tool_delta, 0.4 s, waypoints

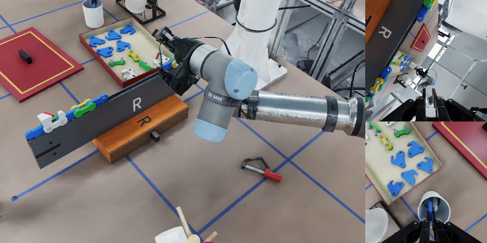R -319 797 1358, 0 100 0, -100 0 -1, 8. L -26 557 790, -60 21 77, -55 -81 -21, 19. Camera 904, 5 75 66, 100 -7 0

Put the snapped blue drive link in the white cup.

R501499506500500500492 L500500500
